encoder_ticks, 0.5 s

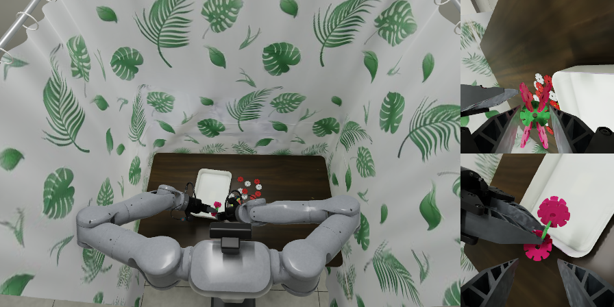R joints -24 -44 -16 -124 120 9 -32, 267 64 127, 17 63 -76, 40 -74 -53, 40. L joints 18 -22 25 -105 76 -27 24, 300 91 115, 1 -81 -58, 37 54 -75, 31. Camera -122 -12 1320, 52 3 -85, 3 -100 -1
1774,1548,1862,637,3409,2147,1683,40,2255,1802,2328,855,2914,1740,2323,31

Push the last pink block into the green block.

1843,1660,1860,566,3432,2300,1637,39,2239,1835,2327,758,2842,1720,2150,24
